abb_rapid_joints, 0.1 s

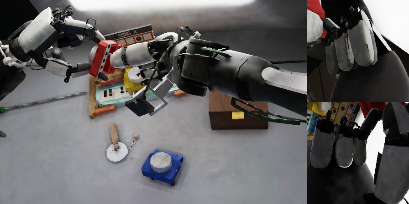R joints -14 -70 61 -47 -28 89, 463 68 229, 27 92 29, -74 1 67, 10, tips 40 92 66, 42 55 72, 22 76 5, 36 77 -8, 48 76 -26. L joints 43 -70 98 24 -81 8, 485 127 221, -32 -92 -25, 62 -40 68, 42, tips 37 -100 66, 37 -31 69, 23 -70 6, 37 -68 -8, 51 -65 -21. Camera 6 -211 719, 56 29 -77, 20 -96 -22
T_ROB_R: MoveAbsJ [-13.9,-69.8,61.5,-47.2,-27.9,88.9], vmax, fine, tool0;
T_ROB_R: g_MoveTo 10.3;
T_ROB_R: Set_thumb [39.6,91.7,66.3];
T_ROB_R: Set_index [41.9,55.5,72.0];
T_ROB_R: Set_middle [22.4,76.3,5.4];
T_ROB_R: Set_ring [35.6,77.0,-7.9];
T_ROB_R: Set_little [47.8,75.8,-25.9];
T_ROB_L: MoveAbsJ [43.2,-69.9,97.7,23.9,-81.3,8.3], vmax, fine, tool0;
T_ROB_L: g_MoveTo 41.9;
T_ROB_L: Set_thumb [36.5,-100.1,66.3];
T_ROB_L: Set_index [36.7,-31.5,69.0];
T_ROB_L: Set_middle [23.1,-69.9,5.6];
T_ROB_L: Set_ring [37.4,-68.1,-8.4];
T_ROB_L: Set_little [50.8,-65.4,-21.1];

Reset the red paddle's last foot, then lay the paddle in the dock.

T_ROB_R: MoveAbsJ [-12.8,-72.1,62.7,-47.0,-29.4,88.8], vmax, fine, tool0;
T_ROB_R: g_MoveTo 0.0;
T_ROB_L: MoveAbsJ [43.1,-70.0,97.4,23.9,-81.2,8.5], vmax, fine, tool0;
T_ROB_L: g_MoveTo 0.0;
T_ROB_L: Set_thumb [36.6,-100.3,66.3];
T_ROB_L: Set_index [36.7,-31.4,69.0];
